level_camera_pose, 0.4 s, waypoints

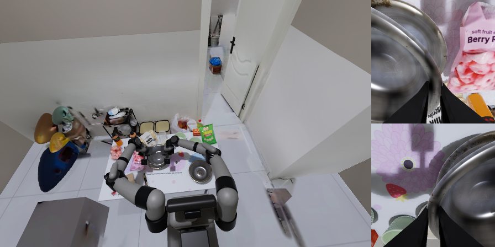R -167 1075 551, -2 99 11, -100 -2 -6, 13. L -334 1075 547, -2 99 13, -100 -1 -6, 14. Camera 1197, -2 78 63, 100 3 0
R458769388498599511400498494013 L417769387498599513400499494014

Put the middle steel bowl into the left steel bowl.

R457768389498599512400499492000 L415769386499599512400500493000
